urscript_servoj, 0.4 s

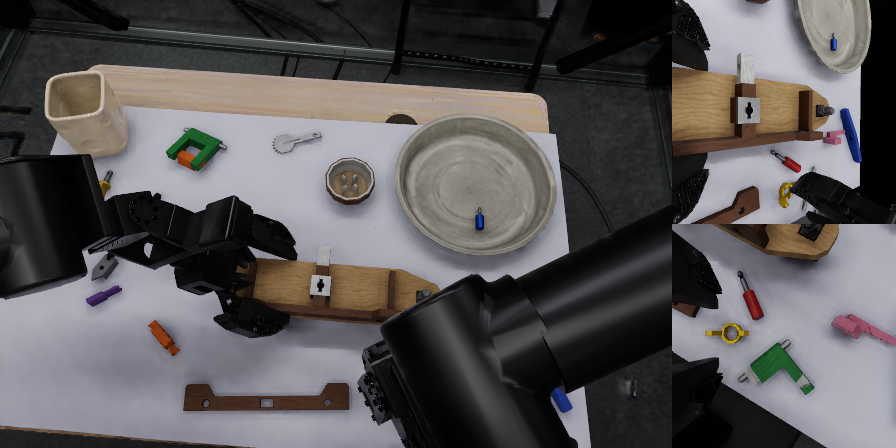R joints -106 -20 107 -137 104 -73 -10, 230 -44 73, -1 0 -100, -86 -50 0, 50. L joints 82 118 57 -114 53 11 -32, 368 92 64, -1 -70 -71, -100 1 1, 76. Camera 155 21 759, 41 3 -91, 7 -100 0
servoj([-1.8465, -0.3463, 1.8627, -2.3977, 1.8192, -1.2679, -0.1804]) # right
rq_move(100) # right
servoj([1.4361, 2.0596, 0.9936, -1.9958, 0.9218, 0.1875, -0.5621]) # left
rq_move(20) # left

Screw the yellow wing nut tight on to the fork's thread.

servoj([-1.8402, -0.3413, 1.8809, -2.3928, 1.8204, -1.2616, -0.1582]) # right
rq_move(129) # right
rq_move(147) # left
